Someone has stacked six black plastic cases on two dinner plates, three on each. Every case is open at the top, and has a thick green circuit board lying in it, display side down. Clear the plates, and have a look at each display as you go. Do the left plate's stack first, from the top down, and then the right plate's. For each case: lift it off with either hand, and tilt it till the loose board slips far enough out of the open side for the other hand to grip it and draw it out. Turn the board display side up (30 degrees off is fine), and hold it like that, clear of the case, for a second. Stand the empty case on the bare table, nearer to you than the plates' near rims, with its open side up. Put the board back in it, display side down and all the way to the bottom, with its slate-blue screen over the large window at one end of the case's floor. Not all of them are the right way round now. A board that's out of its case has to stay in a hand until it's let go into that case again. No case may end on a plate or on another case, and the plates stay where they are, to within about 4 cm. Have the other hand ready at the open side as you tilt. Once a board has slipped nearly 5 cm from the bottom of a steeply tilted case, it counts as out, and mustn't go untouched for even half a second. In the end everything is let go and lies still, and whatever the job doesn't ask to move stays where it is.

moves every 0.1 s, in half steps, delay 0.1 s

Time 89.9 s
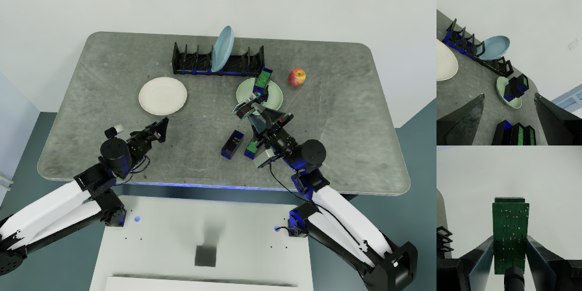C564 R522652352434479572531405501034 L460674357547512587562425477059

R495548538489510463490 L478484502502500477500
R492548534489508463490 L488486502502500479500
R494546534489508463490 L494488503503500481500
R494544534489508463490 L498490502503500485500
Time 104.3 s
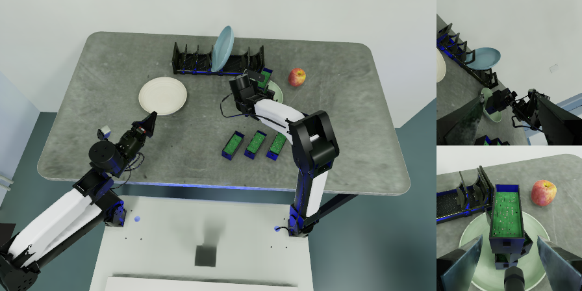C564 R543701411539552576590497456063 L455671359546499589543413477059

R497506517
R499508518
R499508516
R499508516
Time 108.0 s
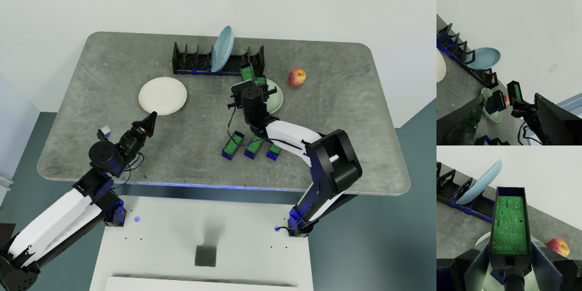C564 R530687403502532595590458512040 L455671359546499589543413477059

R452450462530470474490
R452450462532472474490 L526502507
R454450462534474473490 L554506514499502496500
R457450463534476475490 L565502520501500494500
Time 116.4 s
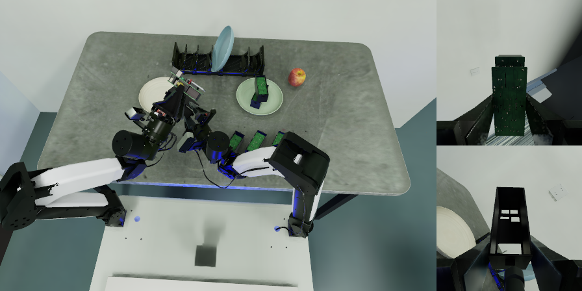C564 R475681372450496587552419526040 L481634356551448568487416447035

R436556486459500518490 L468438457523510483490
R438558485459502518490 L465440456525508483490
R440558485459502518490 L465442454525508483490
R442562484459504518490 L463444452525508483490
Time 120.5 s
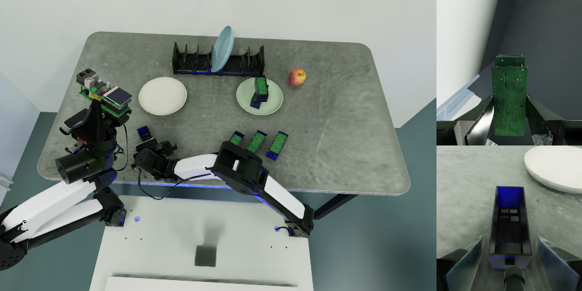C564 R439727364461552576589498546062 L449605326533409527462461416035

R504472491 L503572548474488537490
R508446480 L500572545474488535490
R515424483500504500500 L498572543474490533490
R519418490498508502500 L498570543474490533490
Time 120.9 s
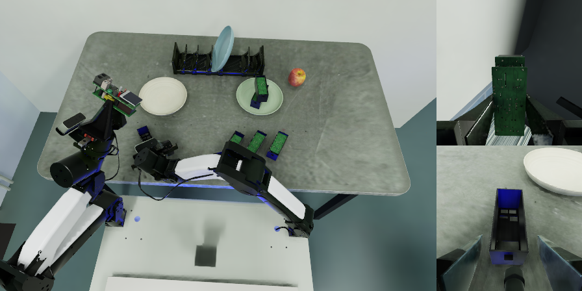C564 R440722362462553576588497547063 L449618335549425544483442420035

R540438505498512500500 L495568540474490533490
R556448516498514500500 L495568538476490533490
R568462524498514500500 L494568536475490531490
R572470527498514500500 L494566534475488531490
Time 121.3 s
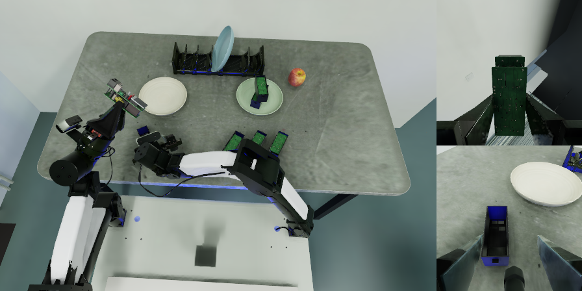C564 R447711362466553578591497541063 L448632343560447559503427431035

R572474527498512502500 L492564532475488531490
R572474525498510502500 L490560532478486533490
R570476526499508504500 L491558530478488535490
R566478524499506504500 L489560530478488535490
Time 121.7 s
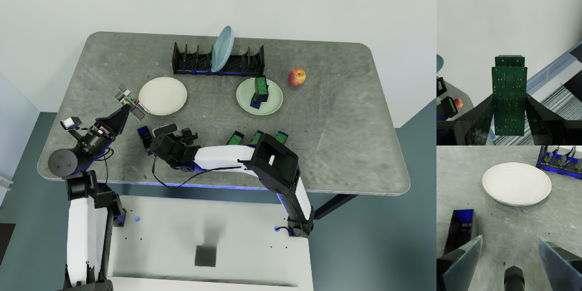C564 R462708367473554580594496534063 L447645349565472571522418447035

R564480525499504504500 L490562532476488535490
R566480524501504504500 L490564532476486535490
R566482524501504504500 L489562530476486535490
R564482525501504504500 L486562531474486535490
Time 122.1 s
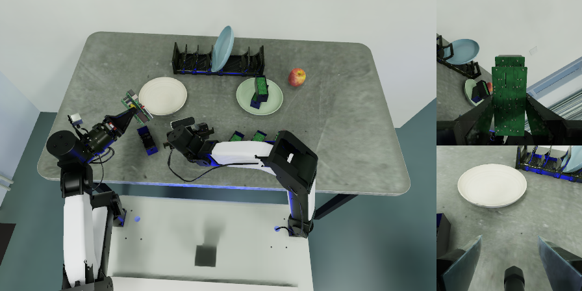C564 R475706372477554581595497530063 L446657354565499576541416465035

R564484525 L485560529474488535490
R566484524499502504500 L485558529474490535490
R566484524499504504500 L487556527474492533490
R564484525 L487554527474492533490
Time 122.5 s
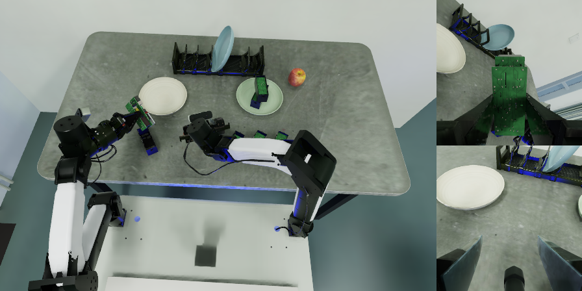C564 R489704377480555581596497526063 L444670358558528576558420486035

R564488525501502504500 L486554525473492531490
R564488525503504504500 L486552525473492529490
R564486525 L486550523471494528490
R564486525501502504500 L486548523471494528490
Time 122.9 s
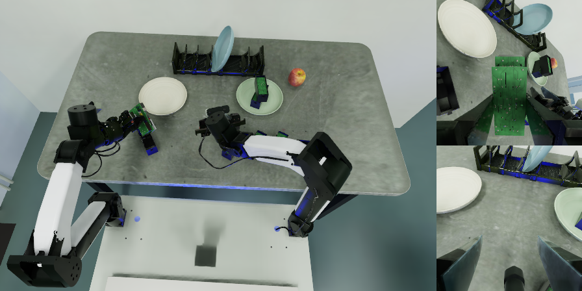C564 R503704381483555582597497522063 L443681361549555568571430505035

R564486527501502504500 L488550521470494526490
R564490527503502504500 L488550521468494524490
R564492527503502504500 L489548518468494522490
R562490527503502504500 L489548516467494520490
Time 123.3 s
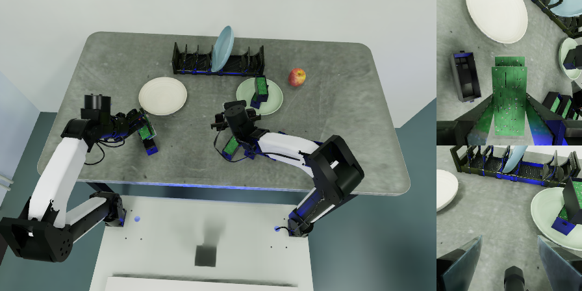C564 R516704387486555582598497518063 L442692363538576552580444522035

R562488527503502504500 L490548514464494517490
R562490527503504504500 L490548514464494517490
R562492527503504504500 L492546512466496515490
R560494527505504503500 L492544510466496513490
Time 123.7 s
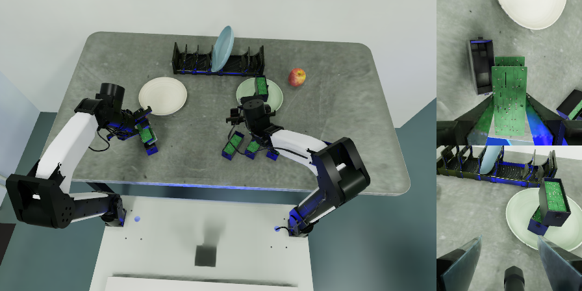C564 R530704392490555583599498514063 L441701364529591531584460537035

R534490518505500503500 L493526507479496508490
R528490517505500503500 L493520505487498507490
R530494519503500504500 L493516507489498506490
R537496522503502504500 L495520507487498507490
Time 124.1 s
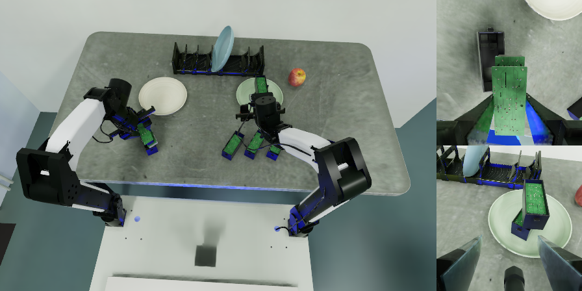C564 R539704396492554584599498511063 L440706364526595516585470543035

R519496513 L495514507491498506490
R510494512505500503500 L495510507495498505490
R511496514505502503500 L493508507497498505490
R513498516505504503500 L493508505497498505490
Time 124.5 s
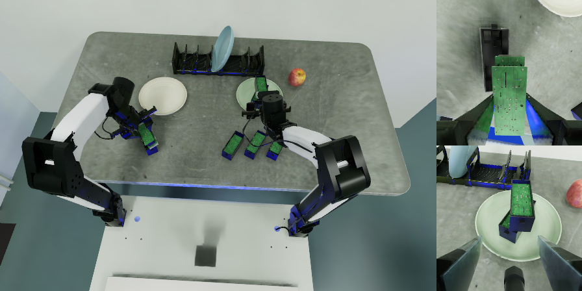C564 R544705398494554584600498508063 L441709364525596510585474546035

R511496514 L493508505
R508492513505502503500 L493508507497498505490
R508492513 L493508507
R507492515505502503500 L493510507497500505490
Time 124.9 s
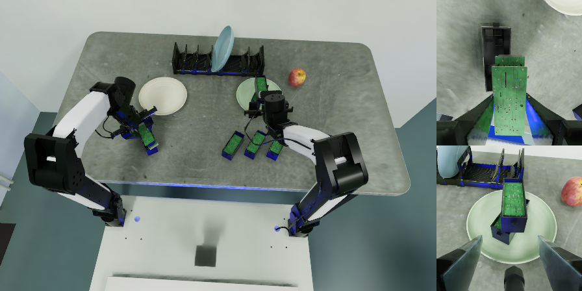C564 R547707400496554584600498505063 L441709364524597507585476547035

R507490515 L493508507
R502486510 L493506507
R497486507 L493504505
R495486505 L493504505
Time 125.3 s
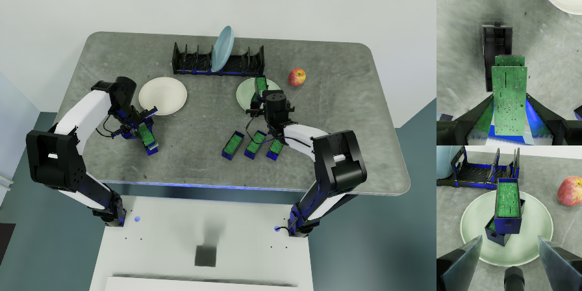C564 R548708401498554584600498504063 L440710364524597505585477548035

R495486505 L495502505
R495486505 L497502505
R495486505
R497488505
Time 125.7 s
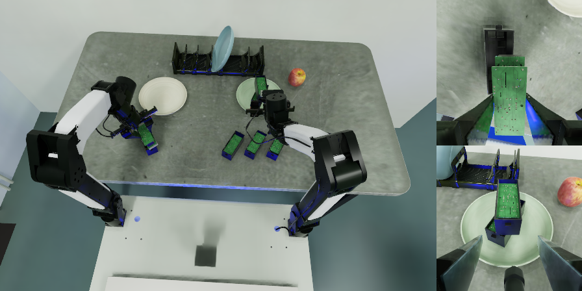C564 R548707401498553585600498504063 L440710364522597505585478547035

R498492502
R498494502
R498496500
hold
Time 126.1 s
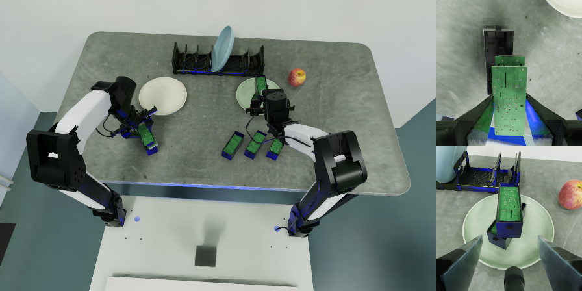C564 R548706402497552585600499504063 L440711364522597506585478547035

hold
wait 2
R500508512 L492512512
R499514525 L482524524498502500490
R500520533 L484526521
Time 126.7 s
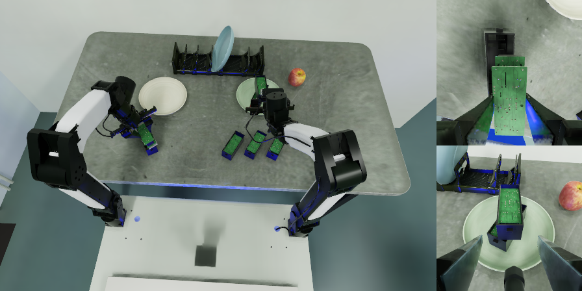C564 R548706403497552585600499504063 L439712366522597505585478547035

R500522533 L490520512
R500520533 L495512507
R500520531 L497514505
R499518529 L497510505
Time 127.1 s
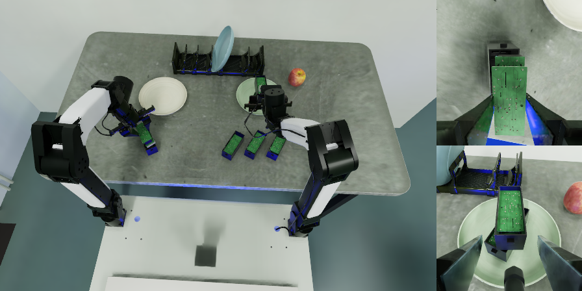C564 R547710409497552585600500504063 L436715369522597505586478547035

R500520524 L495506507
R502516520 L495504505504500501490
R501514516 L495504505509500504490
R501512514 L496506501513500506490
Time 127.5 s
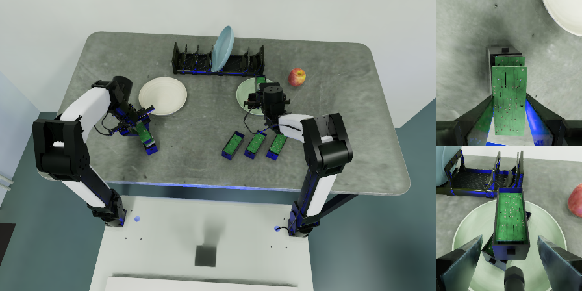C564 R547712414497552585600500504063 L435716370521597507586478546035

R500512512 L495508497516500507490
R502512510 L495506495509500506490
R501512508 L491504494503498506490
R501512506 L493506493496498511490
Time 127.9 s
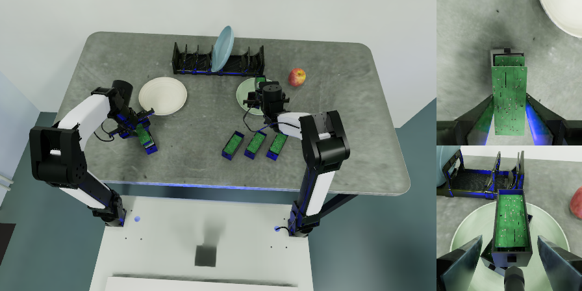C564 R547713416496552586600500504063 L434717370518597513587478544035

R501510506 L495508493493498516490
R501510506 L497512496488498523490
R503508504 L500512498485498527490
R502510502 L500514498487498527490
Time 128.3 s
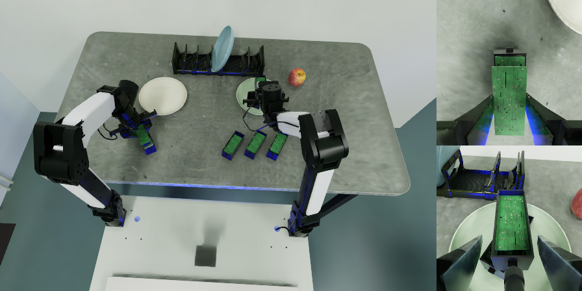C564 R547713417496552586600500504063 L434719369507599509589489544035

R502508502 L497514496490498522490
R502508502 L495510495493496516490
R502508500 L497508496496496509490
R502508500 L497508496
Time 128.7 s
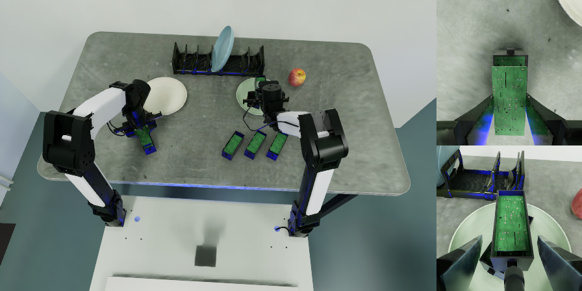C564 R547714417496552586600500504063 L434721370496600504590502544035

R502506500 L497506496
R500504500 L497504496
L497504496
L497504496
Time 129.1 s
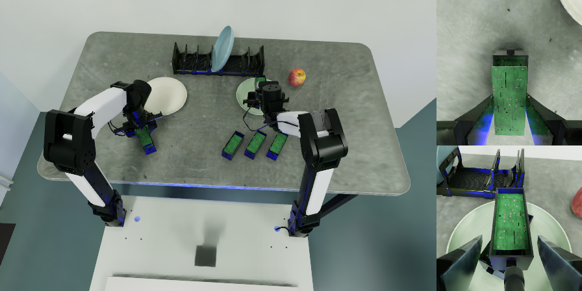C564 R547714417497552585600499504063 L434721370495600503590503544035

L497504494
L497504494
L497502496
hold
hold
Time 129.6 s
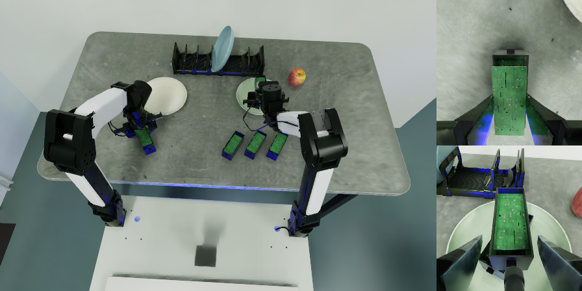C564 R547715417497552585600499504063 L434722369495600503589503545035

R500500500500500498460 L500500500500500500525
R500500500500500498460 L500500500500500500525
R502502498500500500460 L500500500500500500521
R500502498500500500461
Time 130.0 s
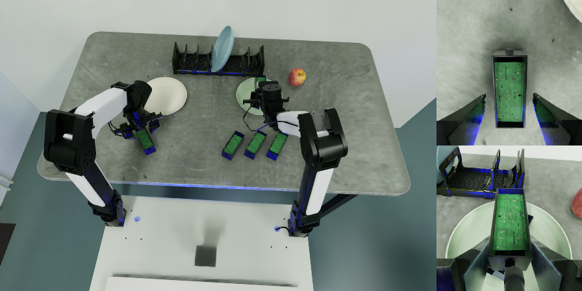C564 R547714417497552585600499505040 L434722369494600503589504545057

R500502498500500500460
R502502500500500500460
R500502500
R500472498 L500472500
R500442498 L500442500
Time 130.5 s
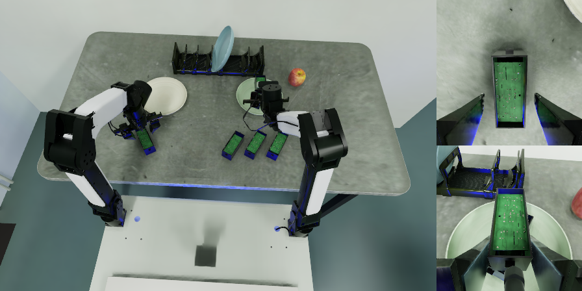C564 R547714417497552585600499505040 L434721369494600503589504545058

R498432498508490490490 L506434499516502497500
R493430503521480482490 L507446495529504494500
R486440499528474474490 L518454499537504493500
R480442492529472472490 L525456505541504492500
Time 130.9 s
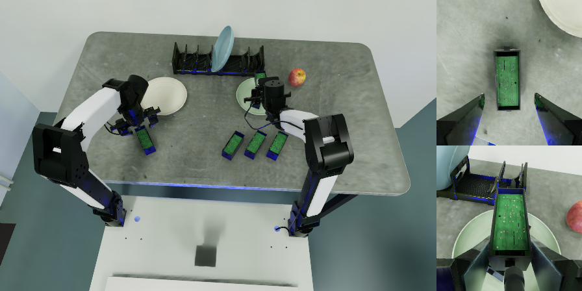C564 R546707416494550586599491512040 L435710369497599515590496544058

R473438487531474472490 L536456507543504490500
R466434484533474471490 L540456507543502488500
R461436477533476471490 L548456507542502484500
R460438473533476471490 L554456508541502482500
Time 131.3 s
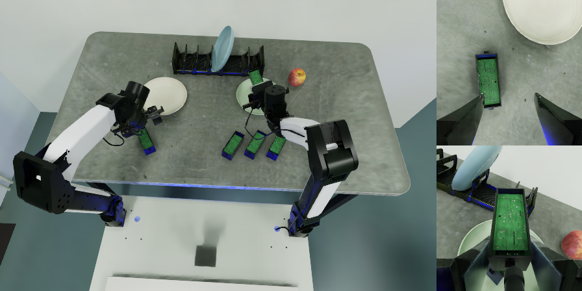C564 R541700411487539591592470526040 L442702369504592540590480538058

R455438468535478471490 L560454507539502480500
R453438466538480473490 L562454507539500478500
R452438462538482473490 L562456507538500477500
R454438460540484472490 L565456508538500477500
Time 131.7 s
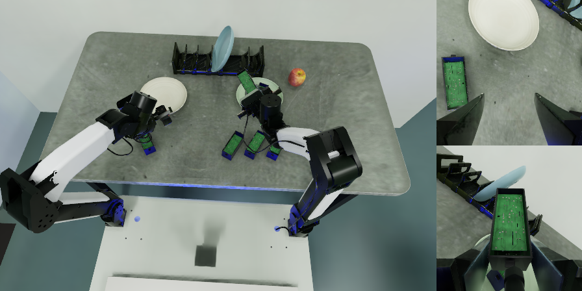C564 R532694404478527594580449533040 L454695369516578560588461528058

R454438460540486472490 L567454508536500475500
R451440458540488474490 L567454508535500471500
R451440456540488476490 L565454508533500469500
R453440456540490476490 L567454508533502467500
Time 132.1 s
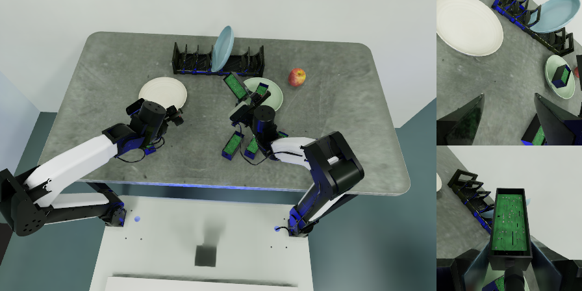C564 R521688395470513595564429530040 L466689369527561575581443517058

R455438457542492476490 L567452508532502465500
R458438459542494476490 L565452508532502465500
R460440461543494478490 L560450507532504464500
R465444464542496476490 L556450508529504462500
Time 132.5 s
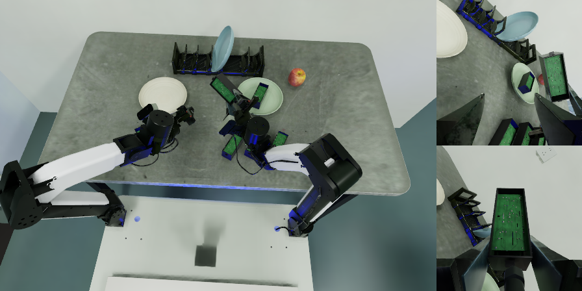C564 R511681387463497593549414516040 L479682370539540583568427503058

R472444469543498478490 L552448507527506460500
R476442472543498478490 L548450507527506460500
R486442478543500480490 L540450507525506459500
R491442483543500480490 L536450507523508459500
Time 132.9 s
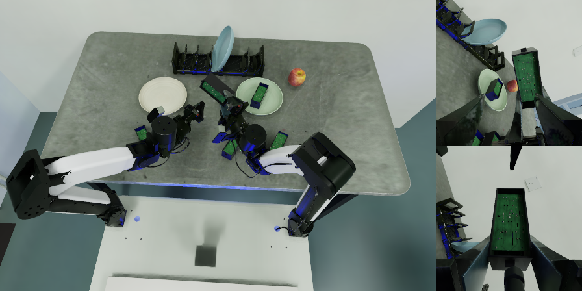C564 R505674381458482589533406496040 L488676372548516586550414489058

R496458491530500488490 L525456505518508466500
R499470494516500497490 L516466501515508473500
R502478500507500503490 L509474502512506477500
R504480499505500505490 L509478502510508480500
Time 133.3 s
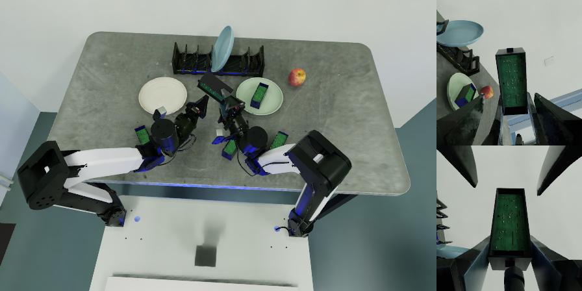C564 R503670380456474586525404484040 L493670373551498586532408479058

R504482499505500505490 L506480501509506484500
R504482499505500505490 L506486497506506491500
R502484500505500505490 L504490497504504497500
R502488500 L504496497
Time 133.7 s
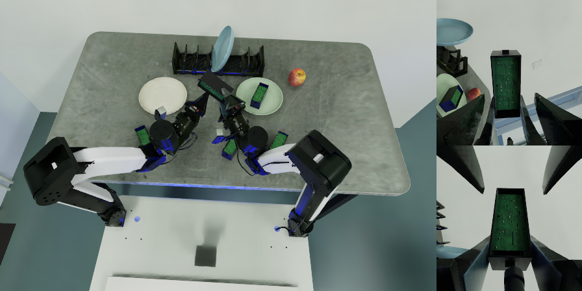C564 R504669380456472586526405482040 L494668374552491585524406475058

R500494500 L502498498
L502496498
L502496498
hold
